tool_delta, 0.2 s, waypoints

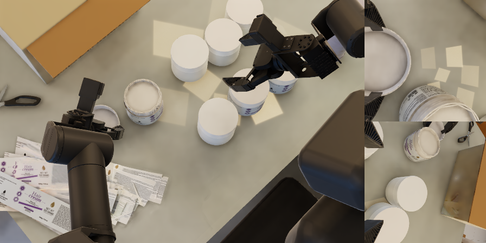R 115 1045 513, -65 71 27, 39 0 92, 108. L -216 1210 404, 12 91 40, 95 0 -30, 97. Camera 1214, 0 95 32, 100 0 0

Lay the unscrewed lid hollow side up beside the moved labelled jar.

R502500497499499503501 L500500500500500500511
